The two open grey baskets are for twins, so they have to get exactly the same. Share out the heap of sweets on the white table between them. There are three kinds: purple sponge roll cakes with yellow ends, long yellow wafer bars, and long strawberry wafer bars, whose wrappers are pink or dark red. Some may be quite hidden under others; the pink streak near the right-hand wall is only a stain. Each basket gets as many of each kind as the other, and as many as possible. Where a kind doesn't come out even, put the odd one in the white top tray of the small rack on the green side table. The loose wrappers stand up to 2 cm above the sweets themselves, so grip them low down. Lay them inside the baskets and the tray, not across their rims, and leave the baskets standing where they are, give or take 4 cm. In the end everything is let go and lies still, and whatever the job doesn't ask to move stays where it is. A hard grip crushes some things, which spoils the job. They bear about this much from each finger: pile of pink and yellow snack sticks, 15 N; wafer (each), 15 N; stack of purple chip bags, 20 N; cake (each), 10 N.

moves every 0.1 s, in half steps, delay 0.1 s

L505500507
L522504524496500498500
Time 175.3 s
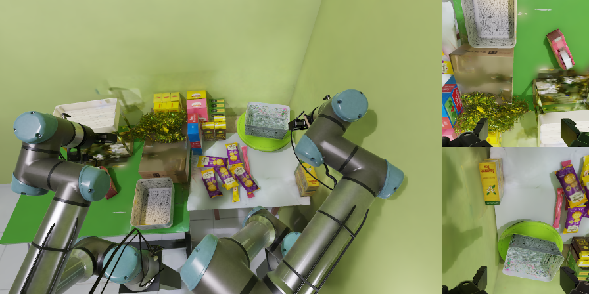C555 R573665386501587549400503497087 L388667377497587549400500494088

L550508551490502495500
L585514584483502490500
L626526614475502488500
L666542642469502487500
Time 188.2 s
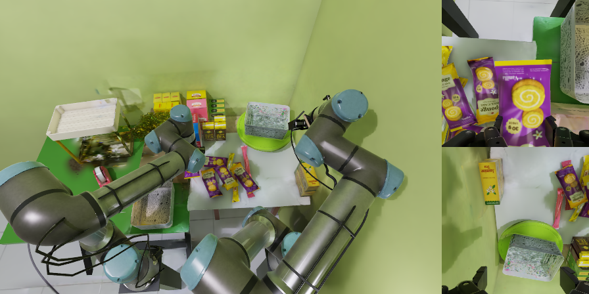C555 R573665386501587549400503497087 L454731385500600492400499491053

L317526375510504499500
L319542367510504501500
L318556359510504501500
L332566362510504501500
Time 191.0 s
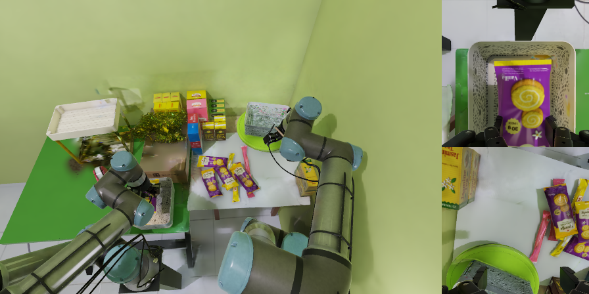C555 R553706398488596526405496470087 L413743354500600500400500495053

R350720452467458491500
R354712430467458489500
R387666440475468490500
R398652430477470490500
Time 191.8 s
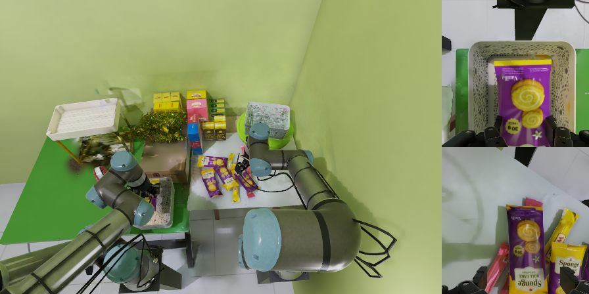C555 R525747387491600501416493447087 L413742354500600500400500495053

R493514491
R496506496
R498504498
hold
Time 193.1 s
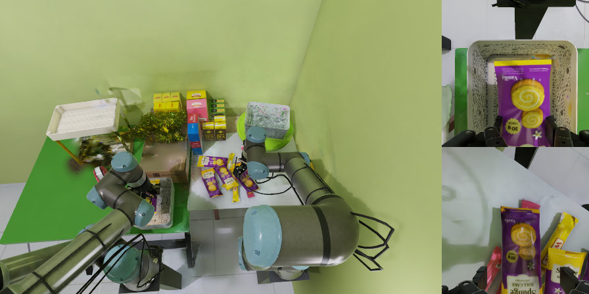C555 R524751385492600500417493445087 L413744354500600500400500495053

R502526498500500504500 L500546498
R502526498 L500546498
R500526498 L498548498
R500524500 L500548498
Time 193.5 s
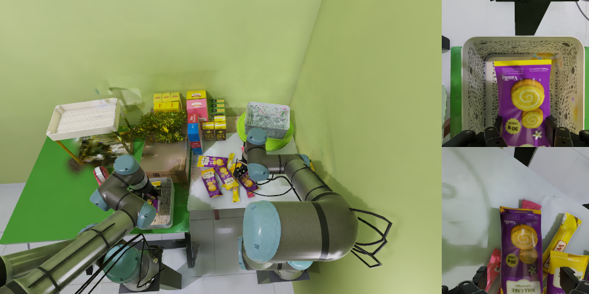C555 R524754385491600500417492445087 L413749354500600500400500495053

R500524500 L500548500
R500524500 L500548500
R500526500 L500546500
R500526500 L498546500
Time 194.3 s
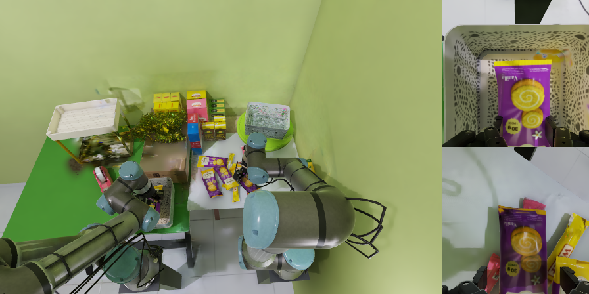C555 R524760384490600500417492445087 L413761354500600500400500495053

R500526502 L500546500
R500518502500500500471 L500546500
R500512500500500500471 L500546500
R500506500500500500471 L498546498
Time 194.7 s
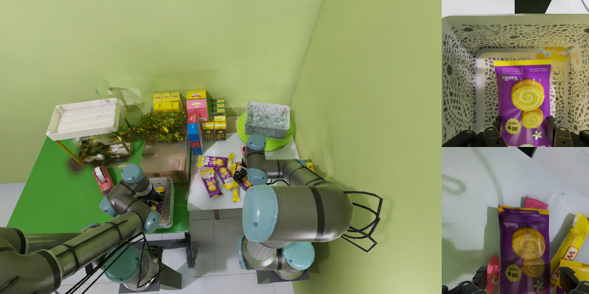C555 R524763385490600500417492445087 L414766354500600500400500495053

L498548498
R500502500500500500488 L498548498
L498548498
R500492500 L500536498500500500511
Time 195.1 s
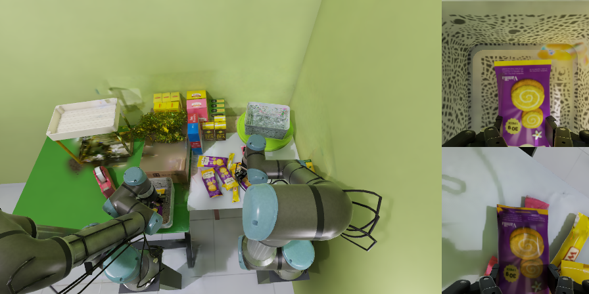C555 R524763385490600500417492445058 L413772354500600500400500495053

R500480500 L500524500500500500511
R500470500 L500514500500500500511
R500462502 L500508500500500502511
R500458502 L500494498500500502506
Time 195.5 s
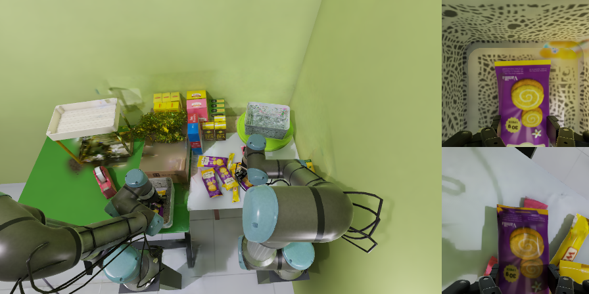C555 R524762384490600499417491445059 L413775354500600500400500495061

R500456502 L498480498
R500456502 L498470498
R500454502 L500460500
R500454502 L500456502
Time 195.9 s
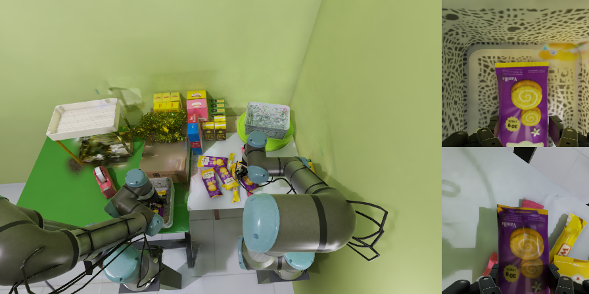C555 R524757384490600499417491445059 L413774354500600500400500495064

R500454502 L500454502
R500454502 L500452502
R500456502 L500452502
R500456502 L500452502
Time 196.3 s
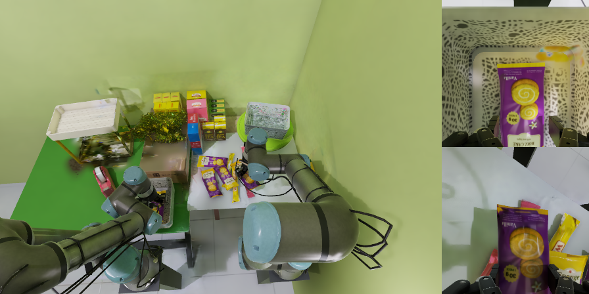C555 R524752384490600499417491445059 L413768354499600500400499495064

R500456502 L500452502
R500454502 L500452502500500498515
R500454502 L500454502500500498515
R500454502 L500454500500500498515
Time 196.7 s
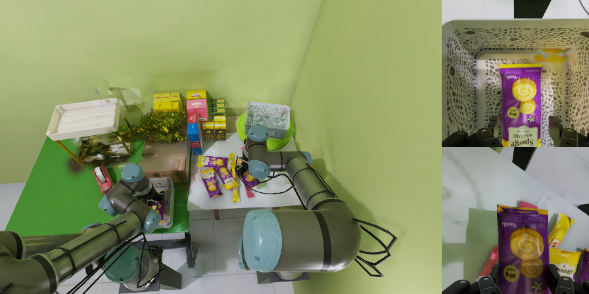C555 R524747384490600499417491445059 L413763354500600500400500495064

R500454502 L500454500500500500515
R500454502 L500452500500500500509
R500454502 L500452500
R500454502 L500452500
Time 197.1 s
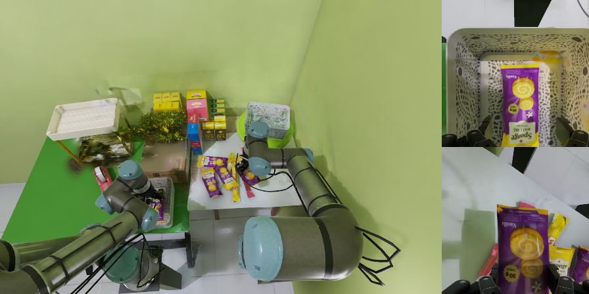C555 R524742384490600499417491445059 L413757354500600500400500495079

R500454502 L500452502
R500464500 L500464502
R500474500 L500474502
R500484500 L500484502
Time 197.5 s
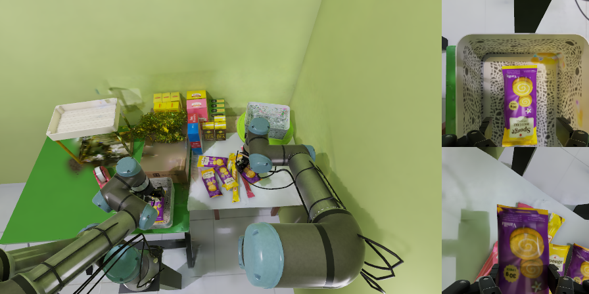C555 R524738384490600499417491445059 L413752354500600500400500495079

R500490502 L500490500
R500494502 L500494500
R500496502
hold
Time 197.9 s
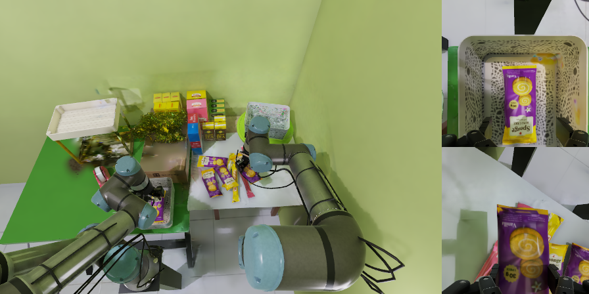C555 R524736384490600499417492445059 L413751354500600500400500495079

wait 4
R501498508500498500500
R509488531500492498500
R520472568500482496500
R536458608501468494500
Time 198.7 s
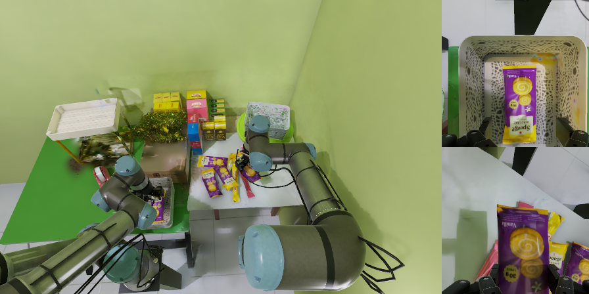C555 R524735386490600500418492444059 L413751354500600500400500495079

R553444651503458492500
R569434687503446488500
R583432714503438488500
R595434732501432486500
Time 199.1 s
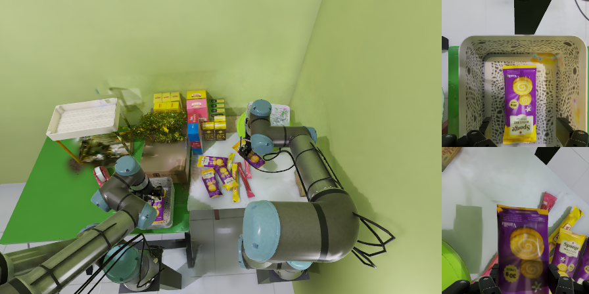C555 R529729402494600500428495431059 L413751354500600500400500495079

R578452682501446488500
R584458682499446488500
R588464683499444488500
R597470690497440488500
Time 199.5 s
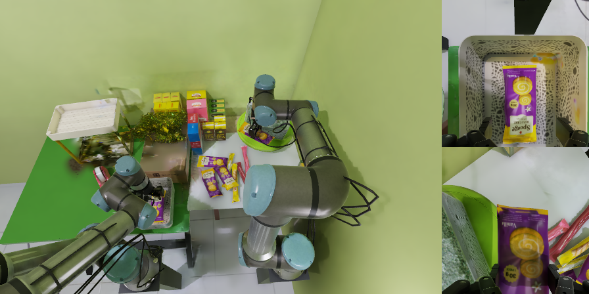C555 R539722427499600500447499415059 L413751354500600500400500495079

R600476686497440488500
R597484669497444490500
R584490640497454492500
R565496602497466494500
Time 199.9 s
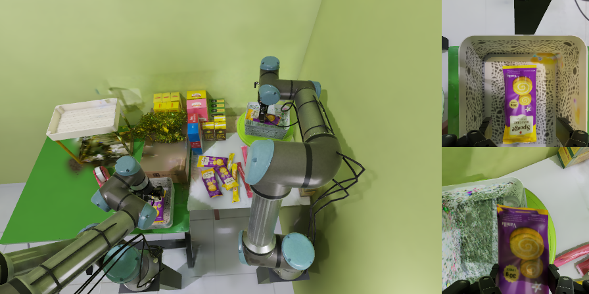C555 R552718451505600499472501404059 L413751354500600500400500495079

R544500566496478496500
R527502537498486498500
R514502519498492498500
R509502509
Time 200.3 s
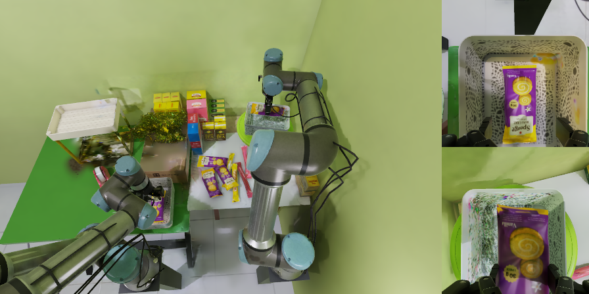C555 R556718458506600499480500402059 L413751354500600500400500495079

R506502505
R504502502
hold
hold
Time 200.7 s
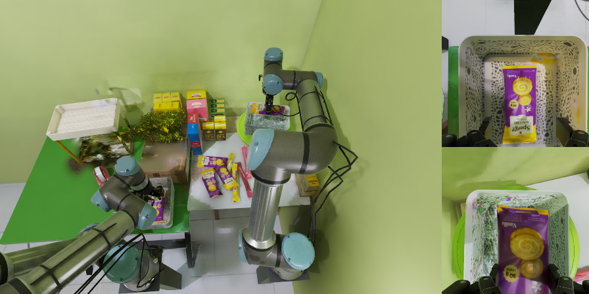C555 R557718459507600499482500402059 L413751354500600500400500495079

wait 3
L509496509500498500500
L533488529500494500500
L573476559500486498500
L624464592502478496500
L678458621502468496500
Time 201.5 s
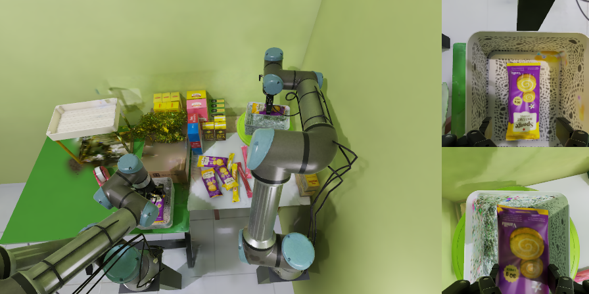C555 R557718459507600498482500402059 L417750357500600500400500493079

L728460639503462494500
L691472612500468496500
L723482611501466494500
L750498605499464494500
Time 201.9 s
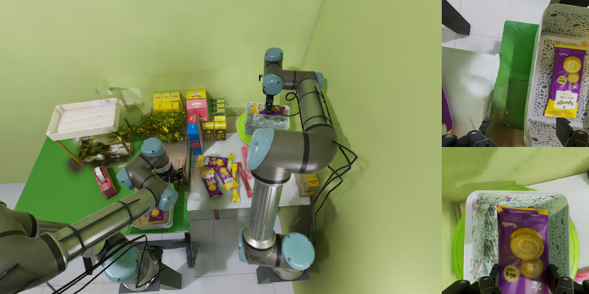C555 R557718459507600498482500402059 L439745371501600500402502479079

L704502581500472496500
L730514577498468496500
L741526564498468496500
L748536555498466496500
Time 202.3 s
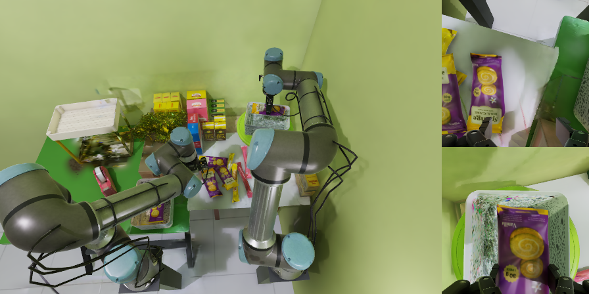C555 R557718459507600498482500402059 L465745382503600500406503466079

L695532538498474496500
L672534526498478496500
L629528516498484496500
L587520510500490498500
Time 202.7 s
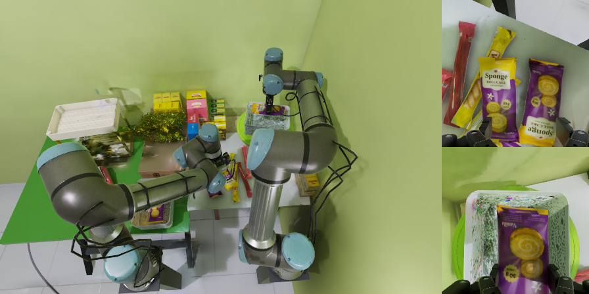C555 R557718459507600498482500402059 L490749388505600500411504455079

L556512505500494498500
L532506503
L516502501
L510500503
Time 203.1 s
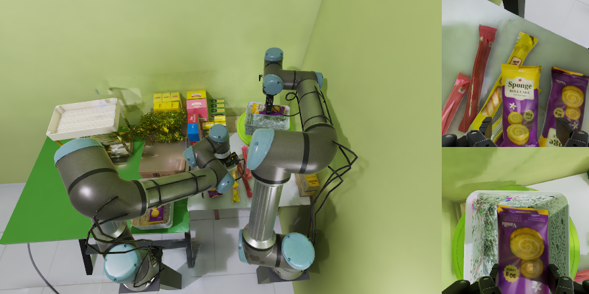C555 R557718459507600498482500402059 L499751388505600500412505452079

L506500503
L504500502
hold
hold
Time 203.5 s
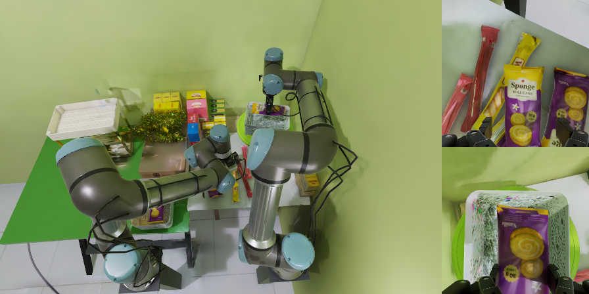C555 R557718459507600498482500402059 L499751389506600500412505452079

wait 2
R502512502 L498502500
R502524504 L498506500
R503532506 L498508500
R505542507 L498510498
R505546509 L498512498
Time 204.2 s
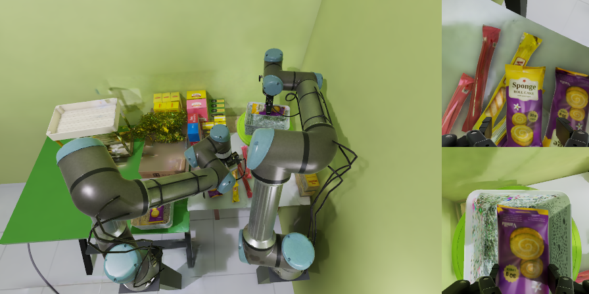C555 R557720460507600499482500402059 L500751389506600500412505452079

R507544509 L498512498
R505548507 L498512498
R506548505 L498512498
R504548502 L498512498
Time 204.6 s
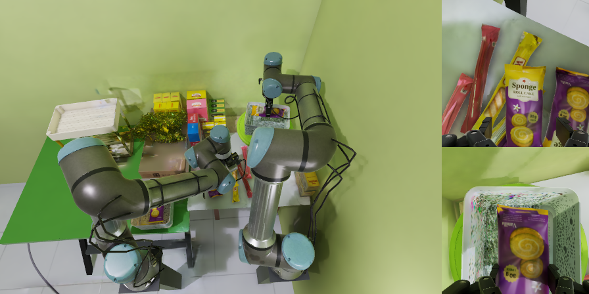C555 R558725461507600499482500402059 L500752389506600500412505452079

R502548502 L498512498
R502550500 L498512498
R502548500 L498512498
R502548500 L498512498
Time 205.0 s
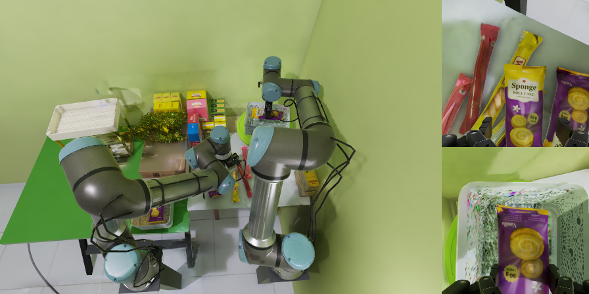C555 R558730461507600499482500402059 L500753389506600500412505452079

R502550500 L498512498
R502548498 L498512498500500498500
R502550498 L498512498
R502550498 L498512498
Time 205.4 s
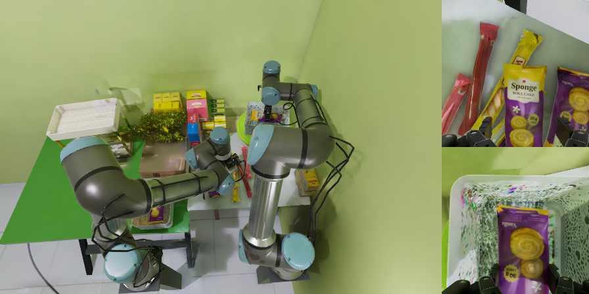C555 R558735461507600499482500402059 L500755389506600501412506452079

R502548498 L498512500
R502548498 L496512500
R502550498 L496512500
R502548500 L496512500
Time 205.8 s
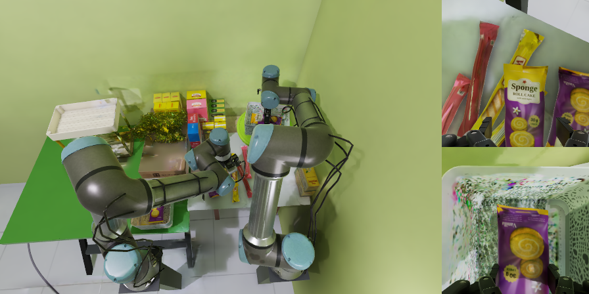C555 R558741461507600499482500402059 L500756389507600501412506452079

R502550500 L498512498
R502550500 L498512498
R502548498 L498512498
R502536498500502500512 L498512498
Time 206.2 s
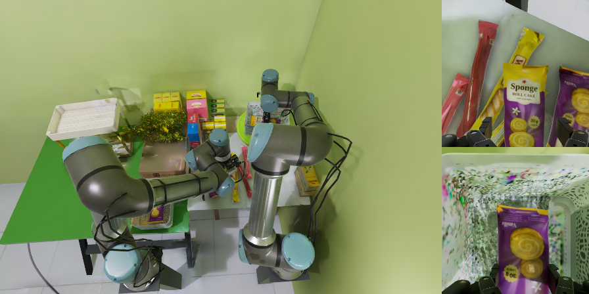C555 R558746461507600499482500402059 L500757389507600501412507452079

R502526498500502500512 L498514498
R502516498500502500512 L498514498
R502510498500502500512 L498516498
R502496498 L498516498
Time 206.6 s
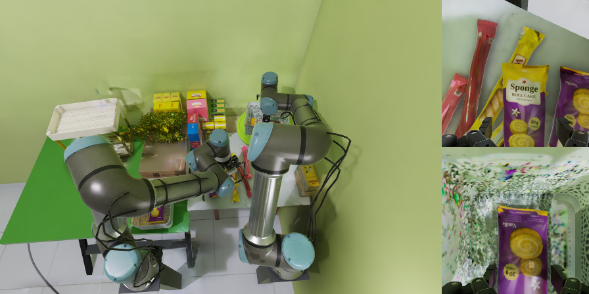C555 R558749461507600499482500402070 L500758389507600501412507452079

R502482498 L498514498
R500470500 L498514498
R500458500 L498512498
R500448502 L498512498
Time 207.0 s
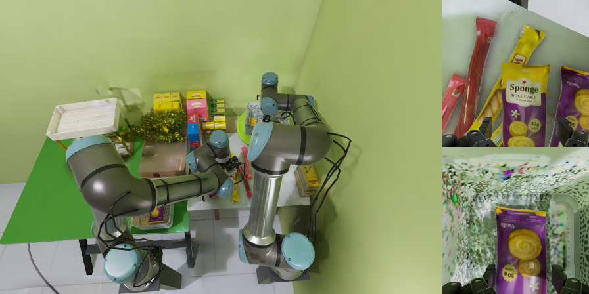C555 R558749461507600499481500402071 L500760389507600501412507452079

R500448502 L498512498
R500448502 L498512498
R500446500 L498512498
R500448500 L498512498
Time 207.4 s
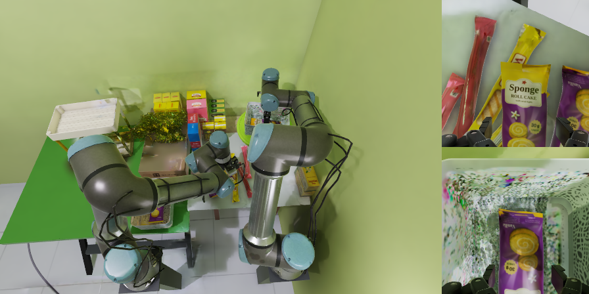C555 R558743461507600499481500402071 L500761389507600501412507452079

R500446500500500500510 L498512498
R500446500500500500510 L498512500
R500448502500500500510 L498512500
R500446502500500500510 L498512500
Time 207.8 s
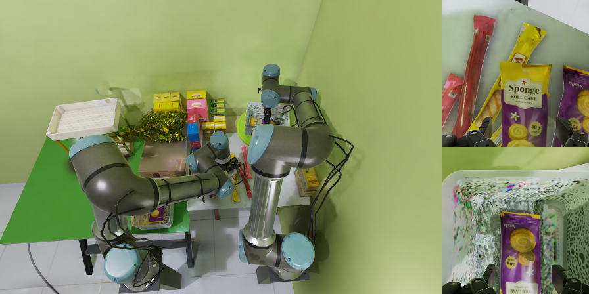C555 R558737461507600498481500402081 L500762389507600501412507452079

R500446502 L498512498
R500446500 L498512498
R500446500 L498512498
R500446500 L498512498
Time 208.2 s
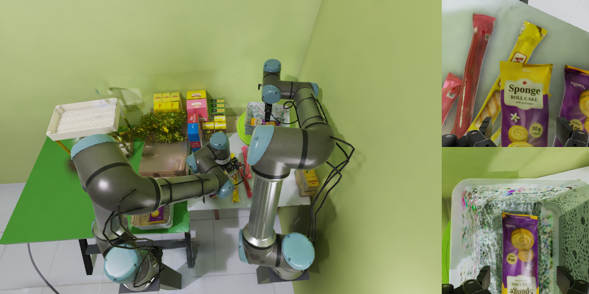C555 R558732461507600498481499402081 L500763389507600501412507452079

R500448500 L498512498
R500446500 L498510498500500500478
R500446500 L498506498500500500478
R500446500 L498504498500500500478
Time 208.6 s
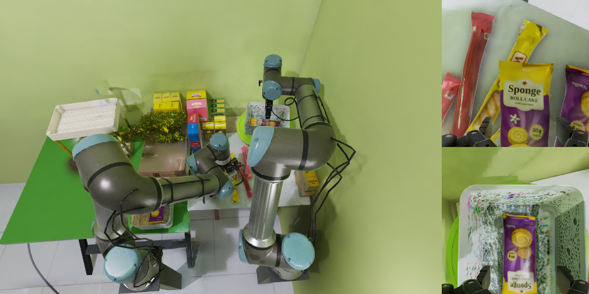C555 R558727461507600498481499402081 L500765389507600501412507452079

R500446500 L498502498
R500446500 L498502498500500500485
R500448500
R500446500 L498490500
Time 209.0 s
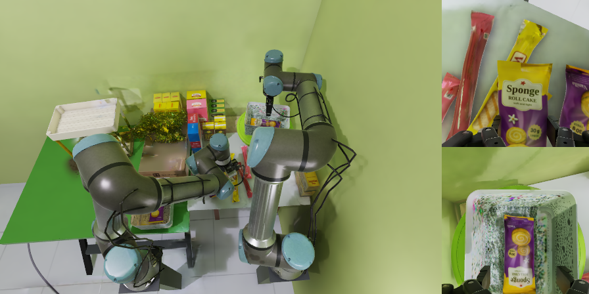C555 R558721461507600498481499402081 L500765389507600501412507452057

R500446500 L498478500
R500446500 L498468500
R500446500 L500458502
R500446500 L502452502
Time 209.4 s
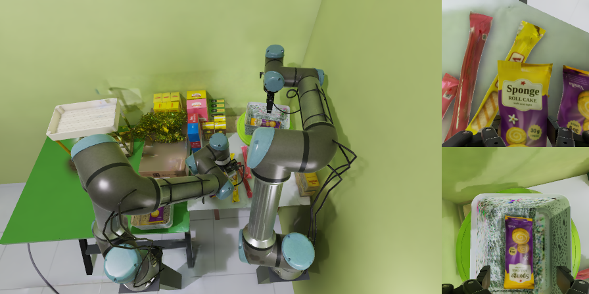C555 R558715461507600498481499402081 L499763388507600501412506452057

R500446500 L502452502
R500446500 L502450502
R500446500 L502450502
R500448500 L502452502
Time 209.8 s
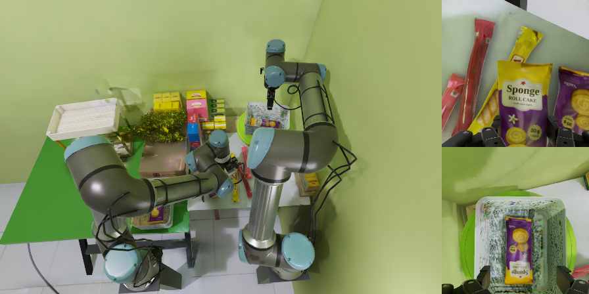C555 R558710461507600498481499402081 L499758388507600501412506452057

R500446500 L502450502
R500446500 L502450502
R500446500 L502450502
R500458500 L504460502
